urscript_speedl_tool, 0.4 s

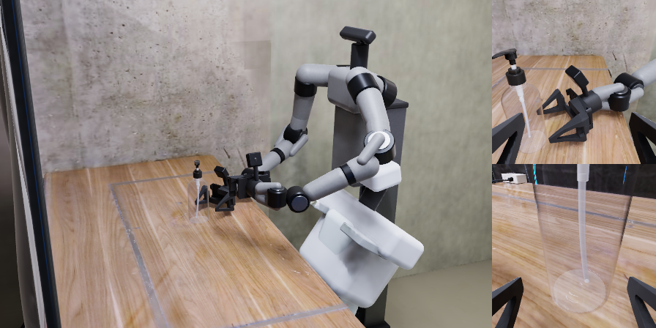R -134 776 1710, -60 12 -79, -79 0 61, 89. L -12 630 1601, -41 1 91, 91 1 41, 89. Camera 820, 0 34 94, 100 0 0

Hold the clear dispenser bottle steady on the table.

speedl(in_tool([-0.014, -0.002, 0.075, 0.00, 0.00, 0.00]), a=5) # right
rq_move(2) # right
speedl(in_tool([0.000, 0.000, 0.000, 0.00, 0.00, 0.00]), a=5) # left
rq_move(2) # left
